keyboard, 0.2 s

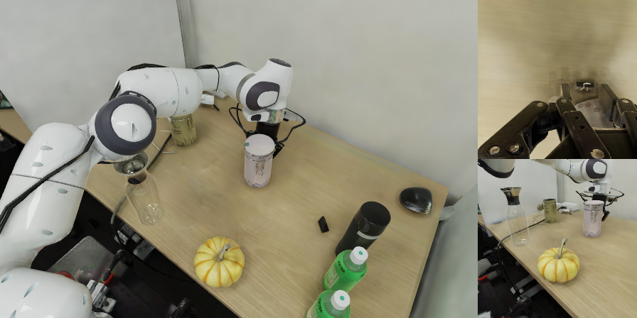R 77 757 662, -13 97 -20, 85 0 -53, 36. Camera 779, 0 75 66, 100 0 0

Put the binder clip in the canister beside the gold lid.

> d1 f4 x1
